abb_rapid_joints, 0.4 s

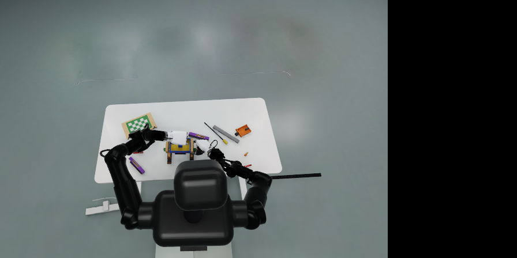R joints 43 -18 20 85 -87 -6 -31, 421 6 58, 0 87 -50, 100 0 -1, 43, tips -45 117 186, -46 179 203, -49 123 148, -68 130 138, -88 137 128. L joints -89 24 26 -65 113 26 -32, 431 75 127, -1 -2 -100, -3 -100 2, 22, tips 36 112 189, 39 172 200, 43 125 148, 65 130 140, 85 134 133. Camera -90 -7 1309, 47 0 -88, -1 -100 0
T_ROB_R: MoveAbsJ [43.1,-17.8,20.3,85.2,-87.1,-6.4,-31.1], vmax, fine, tool0;
T_ROB_R: g_MoveTo 42.9;
T_ROB_R: Set_thumb [-44.7,116.8,186.0];
T_ROB_R: Set_index [-45.6,178.7,203.1];
T_ROB_R: Set_middle [-49.2,123.4,148.5];
T_ROB_R: Set_ring [-68.3,130.0,137.7];
T_ROB_R: Set_little [-87.5,136.8,127.8];
T_ROB_L: MoveAbsJ [-89.4,23.6,26.4,-65.1,112.7,26.1,-31.9], vmax, fine, tool0;
T_ROB_L: g_MoveTo 22.4;
T_ROB_L: Set_thumb [36.2,112.1,189.0];
T_ROB_L: Set_index [39.1,172.4,200.1];
T_ROB_L: Set_middle [43.3,125.0,147.7];
T_ROB_L: Set_ring [64.6,130.2,140.5];
T_ROB_L: Set_little [85.4,134.2,133.0];

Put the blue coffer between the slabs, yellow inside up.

T_ROB_R: MoveAbsJ [43.3,-17.3,20.3,84.8,-87.2,-6.4,-31.5], vmax, fine, tool0;
T_ROB_R: g_MoveTo 0.0;
T_ROB_R: Set_thumb [-44.7,116.5,186.1];
T_ROB_L: MoveAbsJ [-89.4,24.1,26.5,-65.2,112.8,26.1,-32.0], vmax, fine, tool0;
T_ROB_L: g_MoveTo 0.0;
T_ROB_L: Set_index [39.1,171.9,200.1];
